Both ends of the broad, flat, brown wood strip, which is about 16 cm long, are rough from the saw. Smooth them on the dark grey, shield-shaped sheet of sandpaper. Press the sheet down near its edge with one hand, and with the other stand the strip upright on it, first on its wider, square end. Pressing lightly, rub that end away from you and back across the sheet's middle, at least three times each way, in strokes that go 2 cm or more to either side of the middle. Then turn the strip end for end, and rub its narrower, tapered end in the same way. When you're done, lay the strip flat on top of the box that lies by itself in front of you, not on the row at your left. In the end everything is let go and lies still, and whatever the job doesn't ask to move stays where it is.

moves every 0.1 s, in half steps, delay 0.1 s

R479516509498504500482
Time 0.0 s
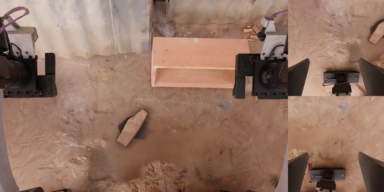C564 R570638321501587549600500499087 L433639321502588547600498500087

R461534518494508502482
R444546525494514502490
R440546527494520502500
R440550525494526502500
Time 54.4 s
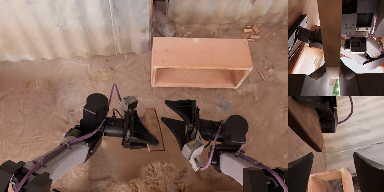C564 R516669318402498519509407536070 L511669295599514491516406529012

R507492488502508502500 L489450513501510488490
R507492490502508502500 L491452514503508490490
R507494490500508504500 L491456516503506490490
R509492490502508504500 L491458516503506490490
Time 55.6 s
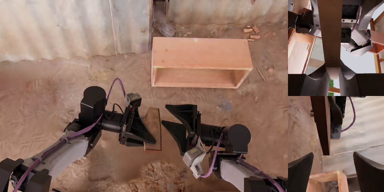C564 R516666313402496519510405530070 L509660294598506480512406532012

R506500504496508502500 L499492510
R504500506498506502500 L500496506
R504500504 L500496504506498498490
R502502504 L500496502
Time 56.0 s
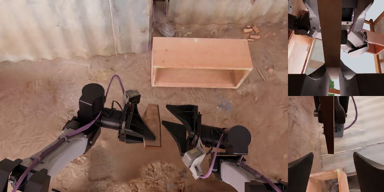C564 R516666314402495521511405530070 L509660295598506481512406532012

R502506502
R500504502
hold
hold
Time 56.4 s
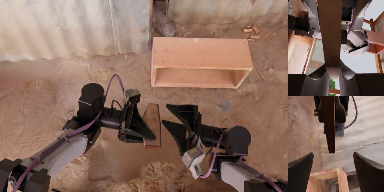C564 R516666314403496522511406531070 L509660295598506481512406532012

hold
hold
hold
hold
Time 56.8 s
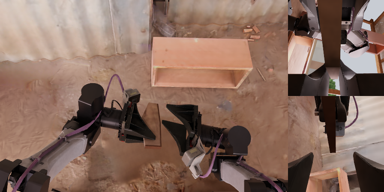C564 R516666314403496522511406531070 L509660295598506482511406531012

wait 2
R496502502498502498500 L508500498
R492504504498506498500 L516502497
R486492505508506496500 L522504493
R482486505514504497500 L525508491490500503490
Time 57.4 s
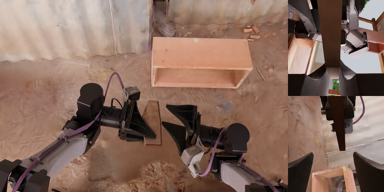C564 R515669314403498524511408537070 L510658296598505483509404525012

R484486507512502499500 L521512491486502503490
R485484509512502499500 L520514493486500505490
R483486509510502499500 L521520491482500505490
R484486507510500499500 L519522491484502507490
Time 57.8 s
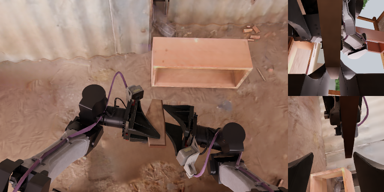C564 R513669315403498525511407535070 L512657295599504483508403524012

R485484509508500498500 L516524493482502507490
R486484507508498498500 L517522491484502505490
R488480507510500501500 L514520493488502505490
R492480508510498501500 L510520493486500505490
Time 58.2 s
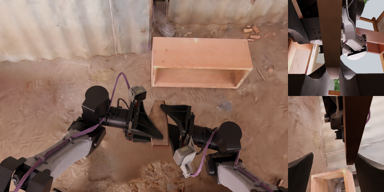C564 R512669315403498526511407535071 L514657295598504483508403525012

R494484506508498500500 L508522494486500505490
R494486504506498500500 L506520494488502505490
R494484504506498500500 L506524492486502507490
R494484504506498500500 L506522492486502505490
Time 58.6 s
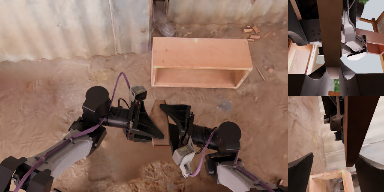C564 R511669315403498526511407534071 L514657295599505483509404527012

R496484504506498500500 L504518494490502503490
R498490502 L502514496492502504490
R498494500 L500510496494500504490
R498496500 L500506496
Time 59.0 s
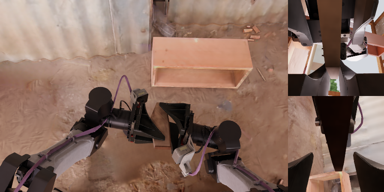C564 R511667316403497525511406533071 L515659295598506483511405531012

hold
hold
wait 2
R496500504
R492500508
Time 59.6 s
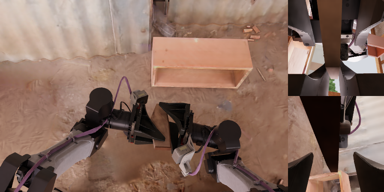C564 R510667316403497524511406532071 L515660295598506483511406531012

R494502508502500498460
R498506508500502498460
R500506506500502500460
R500508504498502500469
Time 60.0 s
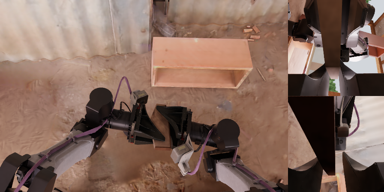C564 R510666317403497524511405530023 L515660294598506483511406531012

R500508504496502500477
R502506504496504500489
R502504504496504500489
R502504504498504500489
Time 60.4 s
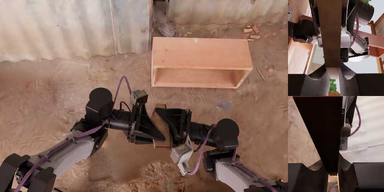C564 R509667317403497524510405531013 L515660295598506483511405530012

R502504504 L498498498498502500539
R502504504 L498498498498502500539
R502504502 L498498498498502500528
R500504496
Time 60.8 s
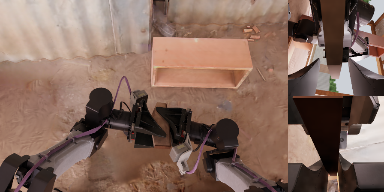C564 R510666318404497527512406531013 L515660294598506483511405530050

R498504494
R498504494
R498504494
R508504492 L490498503
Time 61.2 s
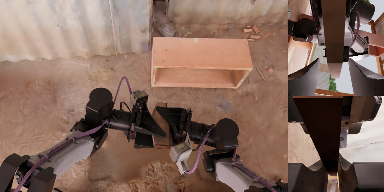C564 R510667318404497527512406531013 L515660294598506482511406531050

R519504491 L480498507
R533506488 L465496508
R543508485 L455494511508500496500
R528514494484506505490 L455508513526500494500
